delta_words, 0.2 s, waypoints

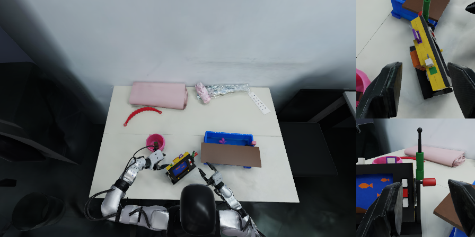R 127 981 228, -61 -2 80, 80 0 61, 50. L -74 931 251, 75 59 31, 39 -1 -92, 50. Camera 1146, -1 88 47, 100 1 0

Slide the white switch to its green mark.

R right 4 up 2 near 6 tipaway 0 open 1 L left 4 up 8 tipaway 1 tipright 1 open 1
